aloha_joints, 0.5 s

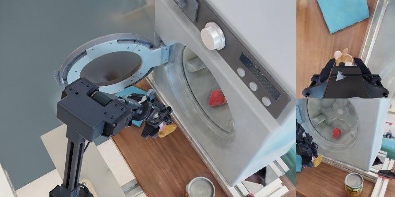R joints 23 21 39 5 13 -85, 278 112 67, 25 8 -97, 94 22 26, 32. Camera 56 -206 936, 24 41 -88, 86 -51 0
[0.395, 0.373, 0.687, 0.082, 0.235, -1.486, 0.67]

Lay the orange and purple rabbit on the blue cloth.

[0.440, 0.410, 0.598, 0.748, 0.368, -2.364, 0.53]
